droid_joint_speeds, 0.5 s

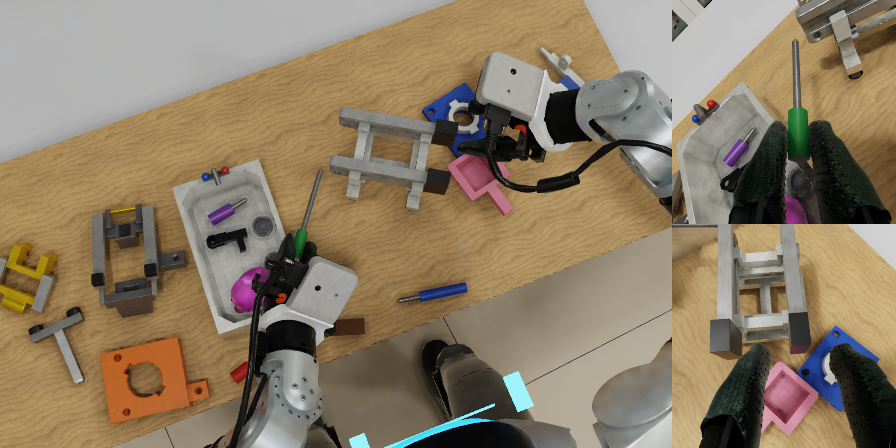R joints -32 -65 14 -6 40 55 51, 327 -176 144, 42 56 -71, 79 -62 -2, 36. L joints -23 34 -36 -55 -24 83 21, 286 38 102, 83 -34 -44, -54 -68 -50, 11. Camera 85 78 951, 24 -10 -97, -38 -92 0

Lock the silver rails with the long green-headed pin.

[0.00, 0.00, 0.00, 0.02, 0.00, -0.01, 0.01, 0.51, -0.06, 0.02, -0.07, 0.07, -0.25, -0.04, 0.26, 1.00]
